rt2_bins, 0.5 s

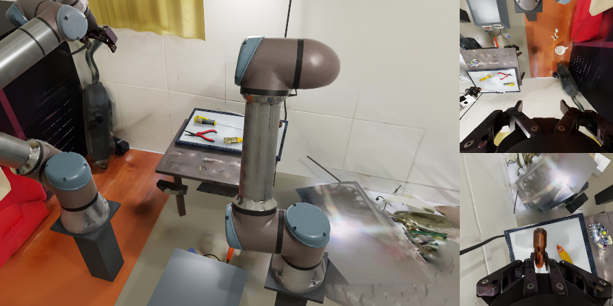R 603 -124 80, 0 1 -100, -98 19 0, 24. L 371 408 422, 46 -1 -89, 0 100 -1, 87. Camera -593 -321 938, 73 21 -65, 28 -96 0

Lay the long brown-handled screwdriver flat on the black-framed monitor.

0 128 128 109 128 128 128 254 128 128 128 128 128 128 0
